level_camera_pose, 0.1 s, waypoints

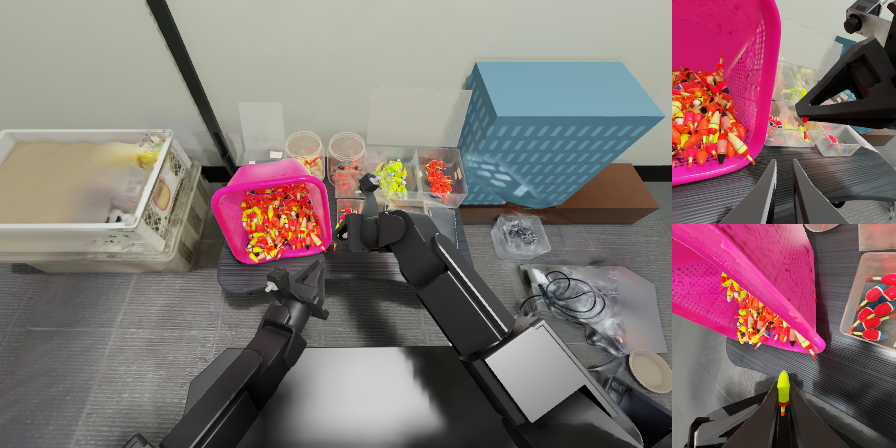R 6 531 277, -64 70 30, 76 59 27, 7. L -32 559 224, 39 11 91, 88 -35 -34, 12. Base. Camera 656, 0 87 50, 100 0 0
R501633319436570530576559527007 L492640306539511591588465466012 B500500500

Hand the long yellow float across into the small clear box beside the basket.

R504634321440572534580555524000 L489641306539517591589469467014
